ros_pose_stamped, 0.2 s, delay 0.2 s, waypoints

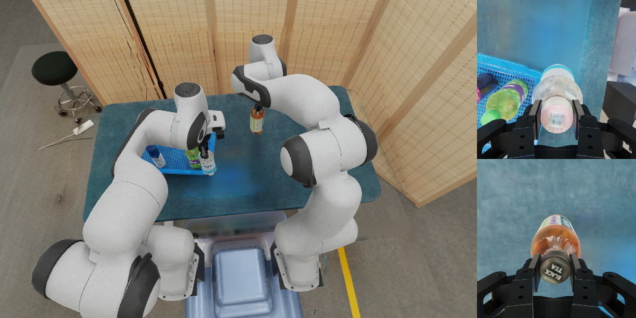R 572 -132 272, 1 0 -100, -100 2 -1, 28. L 330 93 315, 0 -1 -100, -99 -14 0, 29. Camera -174 -16 1162, 48 -2 -88, -6 -100 -2
right_pose: {position: {x: 0.5718, y: -0.1321, z: 0.2721}, orientation: {x: -0.699, y: 0.715, z: -0.003, w: 0.002}}
right_gripper: {position: 0.0278}
left_pose: {position: {x: 0.3300, y: 0.0932, z: 0.3153}, orientation: {x: 0.754, y: -0.657, z: 0.004, w: 0.002}}
left_gripper: {position: 0.0286}

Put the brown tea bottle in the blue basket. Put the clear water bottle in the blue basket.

right_pose: {position: {x: 0.5615, y: -0.1182, z: 0.3384}, orientation: {x: -0.702, y: 0.713, z: 0.001, w: 0.003}}
right_gripper: {position: 0.0000}
left_pose: {position: {x: 0.3471, y: 0.1175, z: 0.3664}, orientation: {x: 0.771, y: -0.636, z: -0.001, w: 0.001}}
left_gripper: {position: 0.0000}
